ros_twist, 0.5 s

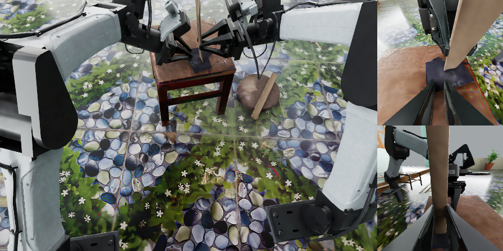R 451 -83 315, -6 100 -3, 100 6 1, 24. L 475 -44 264, 0 -86 -51, -100 -1 0, 20. Camera 67 18 677, 40 -7 -92, -14 -99 2

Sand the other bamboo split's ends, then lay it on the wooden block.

right_twist: {linear: {x: -0.016, y: 0.001, z: 0.001}, angular: {x: -0.02, y: -0.01, z: -0.01}}
right_gripper: {position: 0.000}
left_twist: {linear: {x: 0.000, y: -0.001, z: 0.000}, angular: {x: -0.01, y: 0.00, z: 0.00}}
left_gripper: {position: 0.020}
